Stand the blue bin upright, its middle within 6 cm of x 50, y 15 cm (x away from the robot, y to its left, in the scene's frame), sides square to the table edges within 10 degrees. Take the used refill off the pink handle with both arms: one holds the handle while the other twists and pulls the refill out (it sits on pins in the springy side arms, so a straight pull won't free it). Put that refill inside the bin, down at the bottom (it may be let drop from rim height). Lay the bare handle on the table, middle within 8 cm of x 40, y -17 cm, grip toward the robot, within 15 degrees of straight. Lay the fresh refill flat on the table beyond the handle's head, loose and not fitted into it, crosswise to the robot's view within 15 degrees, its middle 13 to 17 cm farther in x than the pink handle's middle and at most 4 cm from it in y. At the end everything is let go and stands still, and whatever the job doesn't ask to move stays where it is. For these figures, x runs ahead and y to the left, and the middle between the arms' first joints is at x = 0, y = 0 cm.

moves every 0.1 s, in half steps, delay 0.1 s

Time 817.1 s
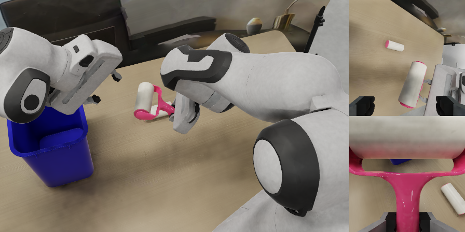C556 R493722398448585493503511599022e549614308 L455692395558578523569437536067e367647281

R446450496507464524490 L487444472516522484500
R457458495504470518490 L492458480513514488500
R463466495503474516490 L495468485510508491500
R468472495502476513490 L496472488508506494500
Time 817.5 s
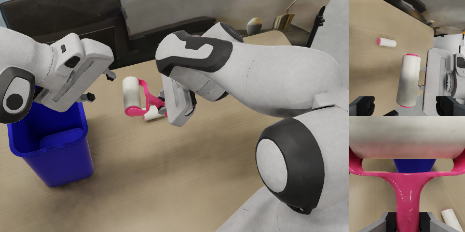C556 R485715399442580487485505599022e550614309 L454687392565573521568432526067e361655279

R472476496500480511490 L495474490506504494500
R474480495499482510490 L493474491506504496500
R480484495497486508490 L492476493506502496500
R483486494497488508490 L492476493506502496500
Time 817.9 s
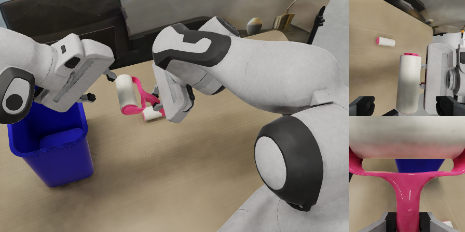C556 R482712399440579484476501597022e549614311 L454687392565573521569432525067e361655279

R483484494497488508490 L492476493506502494500
R481484493499486510490 L492476493506502494500
R483484494497488508490 L492476493506502494500
R487488493497492508490 L492476493506502494500
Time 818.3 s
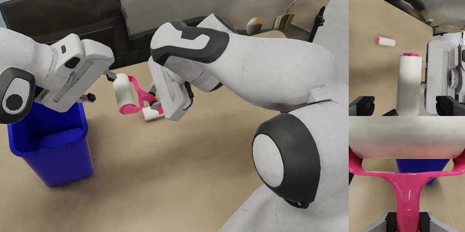C556 R480711400439577482471500596022e549614312 L454687392565573521569432525067e361655278

R492492493496494505490 L492476493506502494500
R494492492496496505490 L491478495506502496500
R494494492494496504490 L493486495
R494492492494496504490 L497492497
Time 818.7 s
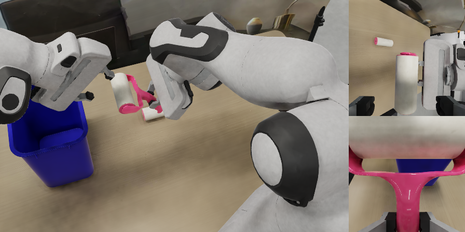C556 R479711400439577482470499595022e548614312 L453685391567571522567430523067e361656277

R494492492494496504490
R494492492497496503490
R495492490497496503490
R495494490497496503490
R495494490495496502490
R495494490495496502490
R495494490495498502490
R495494490495498502490
R495492490497498503490
R495492490497498503490
R495492490497498503490
R495492490497498503490
R495492490497498503490
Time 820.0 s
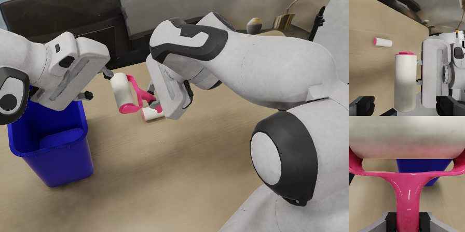C556 R479711400439577481470499595022e548614312 L453684391567571522567429522067e360656276

R497492490497498503490
R498492493
R500492494
R499492496
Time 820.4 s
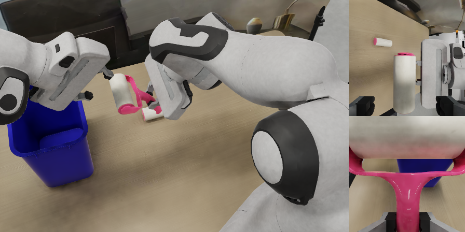C556 R479711399439576480469500595022e548614313 L453684391567571522567429522067e360656276

R500492494
R500492494
R502494494
R502494494 L513516505
R502494494 L526530509501500498500
R500494494 L540544514
R500494494 L546552520503498497500
R499494496 L541548523
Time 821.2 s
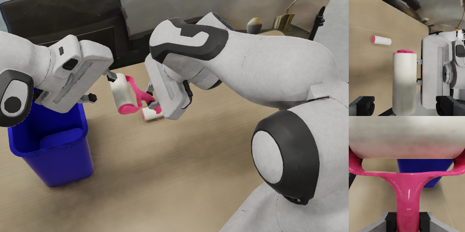C556 R479711399438576480469500595022e549614313 L456687391569570521566428523067e360656278

R501494496 L534544523
R501494496 L527538520505496504500
R501494496 L523534519505496504500
R501494496 L519530517505496504500
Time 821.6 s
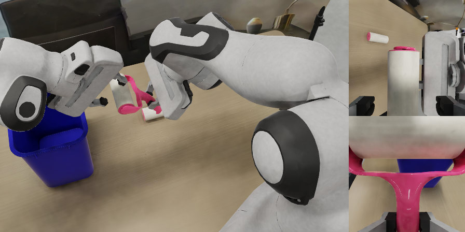C556 R479711399438576480469500595022e549614313 L461692392570568521564427522067e361656282

R501494496 L517528517505496504500
R501494496 L514524515505496504500
R501496496 L514522515503496503500
L514524514503496503500
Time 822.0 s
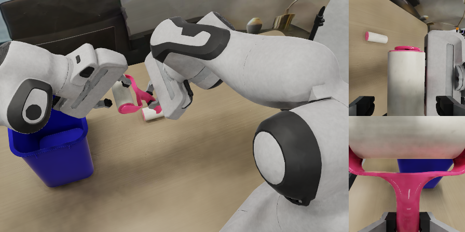C556 R479710399438576480469500595022e549614312 L463694393570568521564426522067e361656285

L516524514503496503500
L514522514505498504500
L511518512504498506500
L507514511504496506500
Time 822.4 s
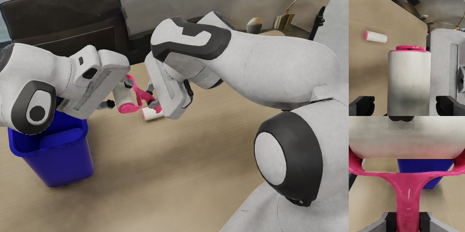C556 R479709399438575480468499595022e549614312 L465696393571567521564426522067e362655286

L505512510504496506500
L504512512504496506500
L505512510504496506460
L505512510502496505460
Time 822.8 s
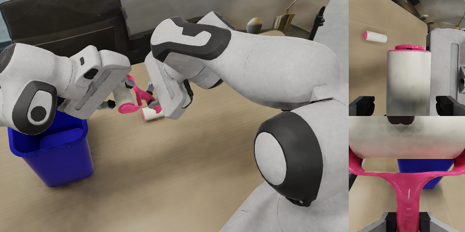C556 R479710399438575480468500595022e549614312 L465696394571567521564426522060e362655286

L505512510503496503460
L503512510502496505460
L503512510502496505460
L503510510503496503460
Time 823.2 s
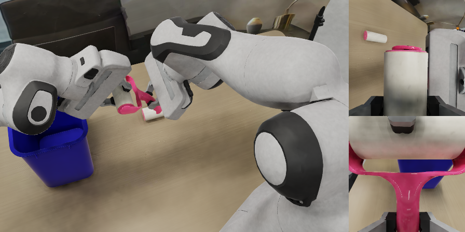C556 R479710399438576479469500595022e549614312 L465696394571567521564426522042e362655286

L503510510503496503490
L503510510503496503490
L503510510503496503490
L503510510502496505490
L503510510502496505490
L501510509
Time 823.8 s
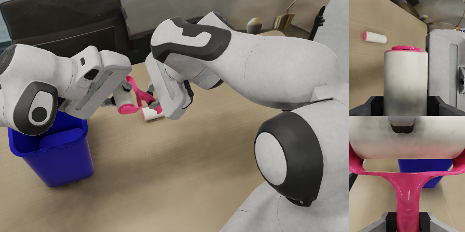C556 R479710399438576479469500595022e549614312 L465696394571567522564426521042e362655287

L501510509
L499510508
L499510508
L499510508
L499510508
L499510508
R496500499 L499508508
